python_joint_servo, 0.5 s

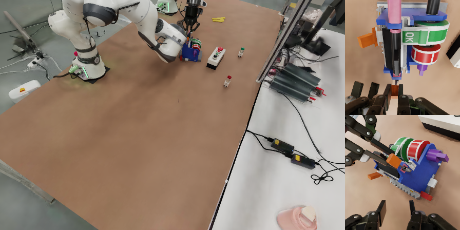R joints -27 45 54 -115 -152 204 128, 393 -131 140, 1 73 -68, 68 -51 -53, 42. L joints -65 27 12 -107 -31 157 -135, 441 -70 184, 15 -43 -89, 95 31 2, 15. Camera 859 -1163 863, -24 55 -80, 88 47 6
right.servo_j([-0.466, 0.785, 0.950, -2.015, -2.661, 3.553, 2.230])
right.gripper.move(0.042)
left.servo_j([-1.137, 0.470, 0.203, -1.865, -0.546, 2.732, -2.364])
left.gripper.move(0.015)

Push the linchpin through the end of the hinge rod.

left.servo_j([-1.137, 0.482, 0.206, -1.854, -0.544, 2.728, -2.366])
left.gripper.move(0.000)
